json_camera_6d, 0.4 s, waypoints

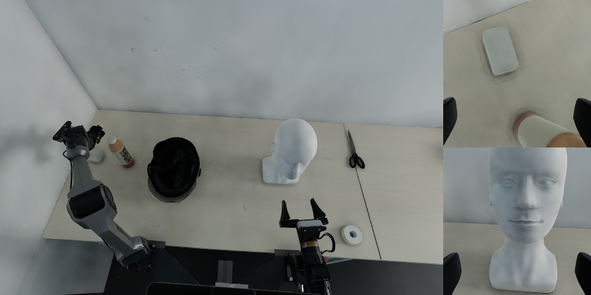R 276 201 823, -6 -83 56, 100 -4 5, 98. L -542 -8 939, -33 14 94, 54 -79 30, 98. Camera 1012, 2 -52 -86
{"right": {"position": [0.276, 0.201, 0.823], "rotation": [0.021, -0.563, -0.827, 0.998, -0.038, 0.051], "gripper": 0.098}, "left": {"position": [-0.542, -0.008, 0.939], "rotation": [-0.779, -0.600, -0.184, 0.536, -0.788, 0.303], "gripper": 0.098}}

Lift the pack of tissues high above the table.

{"right": {"position": [0.276, 0.201, 0.823], "rotation": [0.021, -0.563, -0.827, 0.998, -0.038, 0.051], "gripper": 0.098}, "left": {"position": [-0.598, 0.029, 1.086], "rotation": [-0.901, -0.425, -0.090, 0.341, -0.820, 0.460], "gripper": 0.098}}
